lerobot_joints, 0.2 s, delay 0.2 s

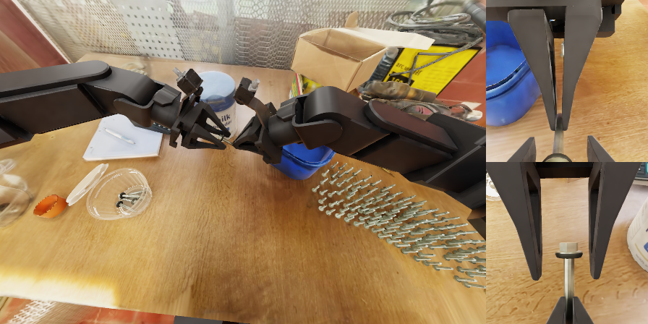R joints -57 31 70 -126 -66 -6 56, 423 45 148, 13 76 -63, 98 -18 -1, 5. L joints 70 -55 -83 109 72 -45 -20, 427 79 156, -15 -88 -45, -99 16 0, 32. Torso joints 124. Base. Camera 218 26 410, 52 2 -85, 6 -100 1
{"right_j1.pos": -57.1, "right_j2.pos": 31.1, "right_j3.pos": 70.2, "right_j4.pos": -125.6, "right_j5.pos": -66.2, "right_j6.pos": -6.5, "right_j7.pos": 55.8, "right_grip.pos": 5, "left_j1.pos": 69.9, "left_j2.pos": -54.5, "left_j3.pos": -82.6, "left_j4.pos": 109.2, "left_j5.pos": 71.6, "left_j6.pos": -44.8, "left_j7.pos": -20.4, "left_grip.pos": 32, "t1.pos": 123.9, "forward.pos": 0.0, "left.pos": 0.0, "turn_left.pos": 0.0}

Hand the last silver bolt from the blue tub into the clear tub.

{"right_j1.pos": -57.1, "right_j2.pos": 31.1, "right_j3.pos": 70.2, "right_j4.pos": -125.6, "right_j5.pos": -66.1, "right_j6.pos": -6.5, "right_j7.pos": 55.9, "right_grip.pos": 0, "left_j1.pos": 70.0, "left_j2.pos": -54.6, "left_j3.pos": -82.6, "left_j4.pos": 109.2, "left_j5.pos": 71.7, "left_j6.pos": -44.7, "left_j7.pos": -20.5, "left_grip.pos": 0, "t1.pos": 123.9, "forward.pos": 0.0, "left.pos": 0.0, "turn_left.pos": 0.0}
